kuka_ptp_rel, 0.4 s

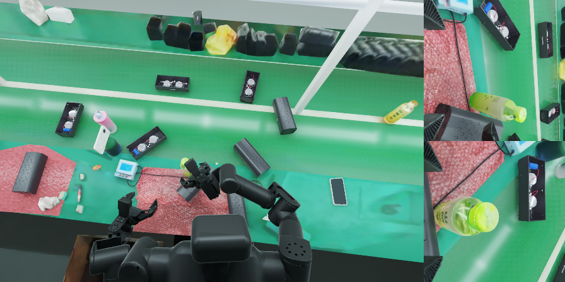R joints -41 -15 59 -110 -89 60 -61, 394 136 151, 47 43 -77, 68 -74 0, 108. L joints 57 7 45 -160 22 49 -36, 253 327 202, 76 -23 -61, -26 -96 4, 108. Camera 79 12 1280, 39 2 -92, 5 -100 0

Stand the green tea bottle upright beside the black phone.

R: PTP_REL {A1 -3.41, A2 2.49, A3 5.52, A4 9.02, A5 6.89, A6 -5.49, A7 8.83}
R: GRIP(108.0)
